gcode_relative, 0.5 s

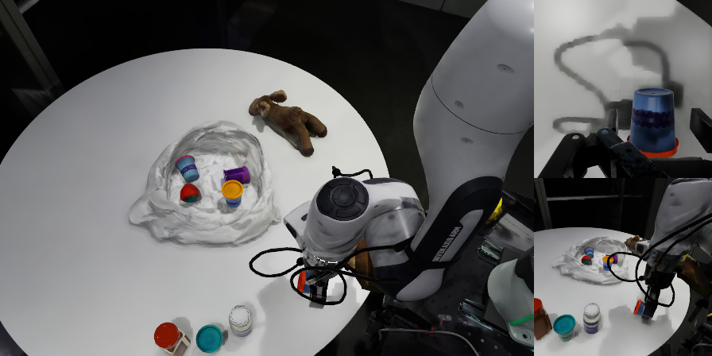R 362 169 36, 0 0 -100, -38 93 0, 70. Camera 304 468 866, 28 -47 -84, -86 -51 0

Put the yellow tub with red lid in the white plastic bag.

G91 G1 X-2.0 Y-0.6 Z-1.4 A0.0 B0.1 C-0.1 S56.0
